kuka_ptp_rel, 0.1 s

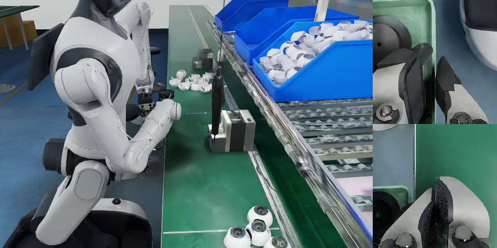R joints -63 -88 26 -92 -67 -21 44, 234 262 28, 1 85 -53, 100 -4 -3, 0. L joints 125 23 -59 -129 72 6 16, 131 240 3, 12 -65 -75, -99 0 -16, 2. Camera 252 -1045 680, 4 88 -47, 100 -5 0

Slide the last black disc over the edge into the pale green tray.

R: PTP_REL {A1 -1.55, A2 -0.05, A3 0.25, A4 -0.55, A5 2.40, A6 0.49, A7 1.23}
L: GRIP(0.0)
